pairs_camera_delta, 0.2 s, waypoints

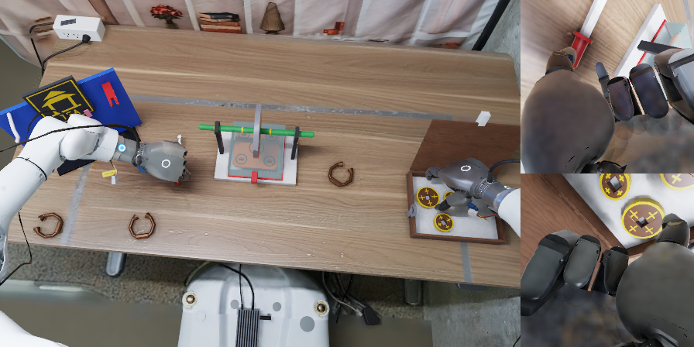R 461 49 1041, 9 38 92, 9 92 -39, 69, tips -71 -124 232, -68 -207 232, -28 -136 138, -7 -141 132, 7 -153 121. L -227 -11 1074, -1 -10 100, 100 -2 1, 32, tips -66 146 221, -65 188 221, -32 148 126, -15 158 120, 5 161 111. Camera 1036, 0 -39 -92

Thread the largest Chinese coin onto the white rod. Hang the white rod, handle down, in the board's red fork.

R: position x=-1 y=+9 z=+20 rotation rx=-0.2 ry=-0.2 rz=+0.1 grip=+2 index index_x=+0 index_y=+0 index_z=+0 | L: position x=+1 y=+8 z=+17 rotation rx=-0.2 ry=+0.0 rz=+0.0 grip=+3 index index_x=+0 index_y=+0 index_z=+0
